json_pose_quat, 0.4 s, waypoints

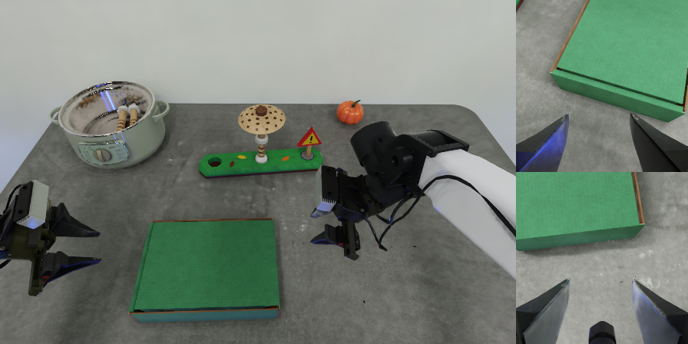R 343 -142 131, 6 50 -86, 99 -12 0, 49. L 304 253 133, 25 -65 -72, -94 -35 -1, 50. Camera 73 -34 605, 65 0 -76, 0 -100 0
{"right": {"position": [0.343, -0.142, 0.131], "rotation": [0.175, -0.722, -0.640, -0.195], "gripper": 0.049}, "left": {"position": [0.304, 0.253, 0.133], "rotation": [0.210, 0.761, -0.531, 0.308], "gripper": 0.050}}

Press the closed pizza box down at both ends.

{"right": {"position": [0.341, -0.145, 0.131], "rotation": [0.173, -0.724, -0.640, -0.190], "gripper": 0.050}, "left": {"position": [0.303, 0.260, 0.131], "rotation": [0.200, 0.770, -0.528, 0.298]}}
